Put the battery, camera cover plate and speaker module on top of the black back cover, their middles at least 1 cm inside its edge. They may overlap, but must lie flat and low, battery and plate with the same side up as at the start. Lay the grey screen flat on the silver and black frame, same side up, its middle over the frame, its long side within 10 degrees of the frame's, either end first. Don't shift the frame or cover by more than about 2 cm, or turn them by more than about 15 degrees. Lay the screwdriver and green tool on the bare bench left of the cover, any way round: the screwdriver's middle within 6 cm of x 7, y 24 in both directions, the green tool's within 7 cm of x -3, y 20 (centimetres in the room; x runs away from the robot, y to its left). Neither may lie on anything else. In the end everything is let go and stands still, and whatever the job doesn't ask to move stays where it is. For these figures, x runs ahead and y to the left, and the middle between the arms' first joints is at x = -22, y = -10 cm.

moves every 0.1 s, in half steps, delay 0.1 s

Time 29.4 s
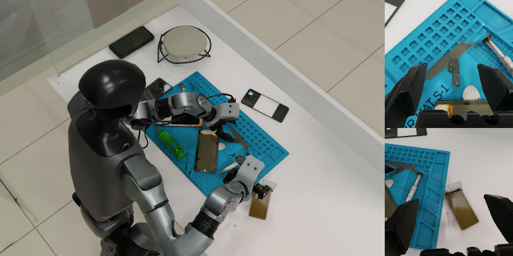C558 R544787391546566560579500439079e496761332 L535811442568573490487499401061e462779439

L504532498500500502479
L504544498502500502488
L502544500
L498542500
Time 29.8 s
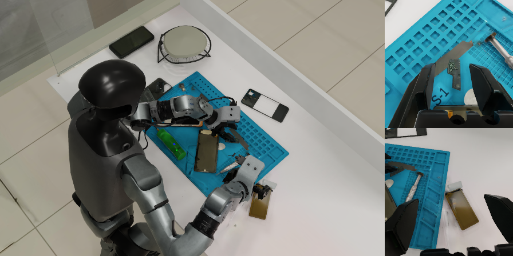C558 R544787391546566560579500439079e496761332 L536816441568573491487500401040e462780438

L496536500
L496528500
L496524500
L496518500
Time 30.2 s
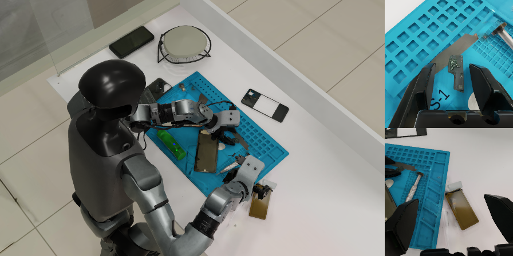C558 R544787391546566560579500439079e496761332 L536820441568573491487500401040e462780437

L496512500
L494510499
L494510499
L494510499
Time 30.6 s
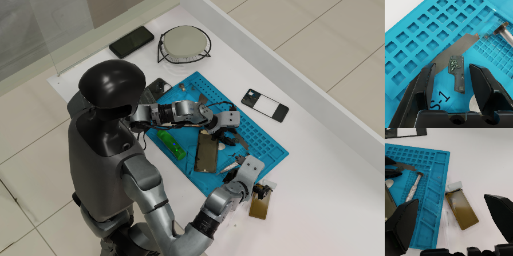C558 R544787391546566560579500439079e496761332 L536821441568572491487500401040e462780437

L494510499
L492510499
L492510499
L494510499
L494508499
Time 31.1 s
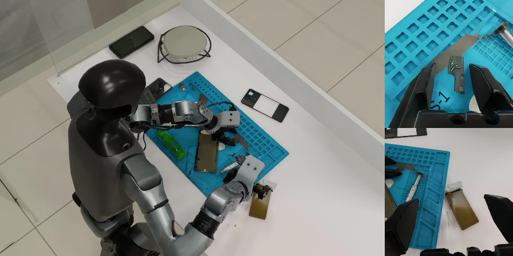C558 R544787391546566560579500439079e496761332 L536821441569572491487500401040e462780437

L494508499
L494508499
L494508499
L494506499
L494506499
L494506499
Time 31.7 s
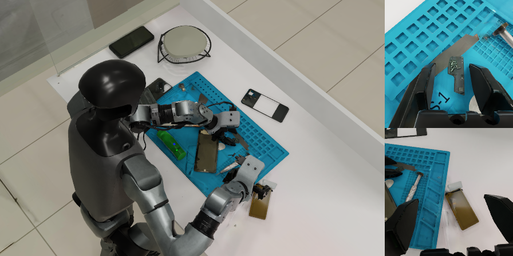C558 R544787391546566560579500439079e496761332 L536821441569572491487500401040e462780437

L496506502
L496506502
L496506502
L496504502
L496504502
L496504502
L496506502
L496506502
L496504502
L498504502
L496504502
L496504502500500504467
L498504502500500502467
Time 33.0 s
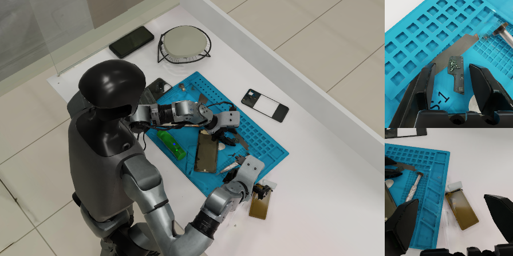C558 R544787391546566560579500439079e496761332 L536821441569572490486499401027e462780437

L498504504500500502481
L498504502500500502489
L498504502500500502489
L498504504500500502489
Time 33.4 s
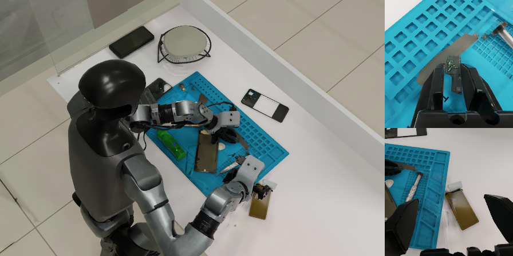C558 R544787391546566560579500439079e496761332 L536821441568573490486499401018e462780437

L504492504
L510480503
L508468505
L508454505
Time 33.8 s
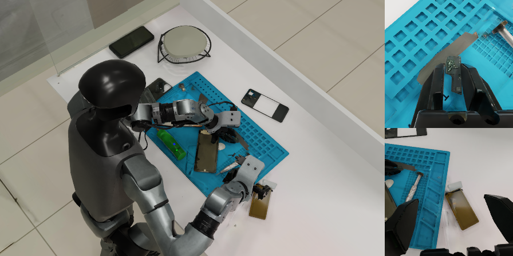C558 R544787391546566560579500439079e496761332 L535821441565576490487498401018e463779438

L512456503
L520458502501500490490
L526462498501502486490
L526462500503502486490
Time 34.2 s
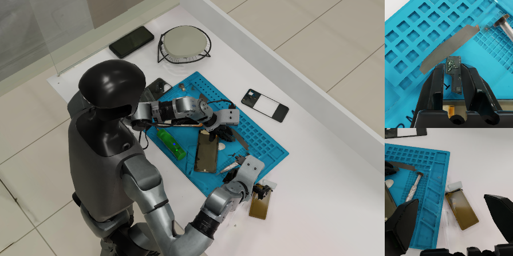C558 R544787391546566560579500439079e496761332 L533820442562578490488497401018e463779438

L526464500503504486490
L526464500503504486490
L520472500501502488490
L512484499501502492490
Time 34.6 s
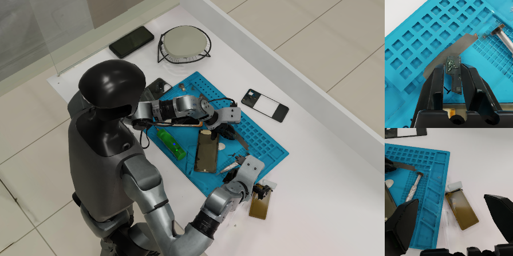C558 R544787391546566560579500439079e496761332 L535817442565576491487499401018e464778438

L508490499
L504496498
hold
hold
